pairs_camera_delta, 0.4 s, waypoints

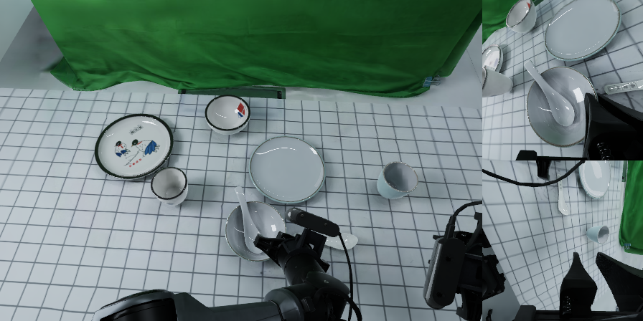R 317 145 503, -7 0 100, 20 -98 2, 34. L 86 160 646, -12 -14 98, 90 41 17, 7. Camera 676, 0 -49 -87

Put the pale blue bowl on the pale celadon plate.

R: position x=+0 y=+0 z=+0 grip=+1 | L: position x=-2 y=-17 z=-29 rotation rx=-0.5 ry=+0.0 rz=-0.1 grip=-7
